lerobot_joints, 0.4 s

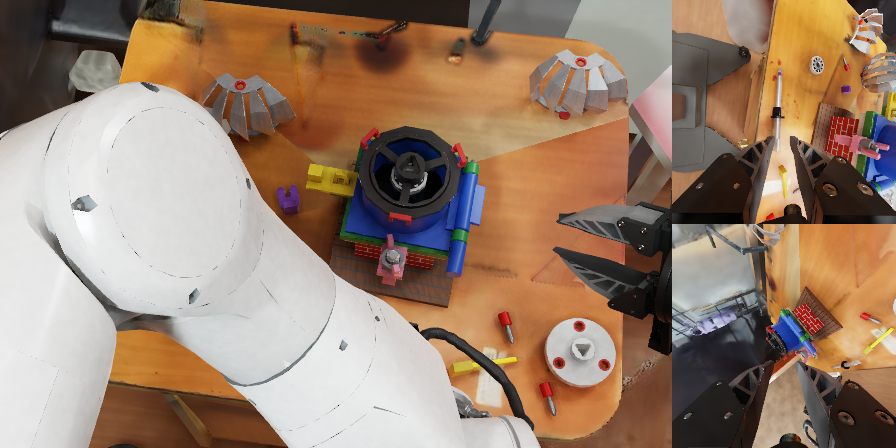R joints -34 -14 -14 -98 173 26 11, 385 -185 193, 51 75 -42, -62 -2 -79, 30. L joints 5 -103 52 -97 61 -40 -56, 291 -33 69, 46 14 -88, 89 -1 46, 20. Camera 95 19 924, 39 -1 -92, -2 -100 0
{"right_j1.pos": -33.6, "right_j2.pos": -13.9, "right_j3.pos": -13.6, "right_j4.pos": -98.2, "right_j5.pos": 172.5, "right_j6.pos": 26.1, "right_j7.pos": 10.9, "right_grip.pos": 37, "left_j1.pos": 5.4, "left_j2.pos": -103.4, "left_j3.pos": 51.8, "left_j4.pos": -96.6, "left_j5.pos": 60.6, "left_j6.pos": -40.3, "left_j7.pos": -56.2, "left_grip.pos": 24}

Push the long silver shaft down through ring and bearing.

{"right_j1.pos": -33.6, "right_j2.pos": -13.9, "right_j3.pos": -13.6, "right_j4.pos": -98.2, "right_j5.pos": 172.5, "right_j6.pos": 26.1, "right_j7.pos": 10.9, "right_grip.pos": 37, "left_j1.pos": 7.4, "left_j2.pos": -103.7, "left_j3.pos": 52.0, "left_j4.pos": -95.5, "left_j5.pos": 60.8, "left_j6.pos": -40.7, "left_j7.pos": -57.9, "left_grip.pos": 24}
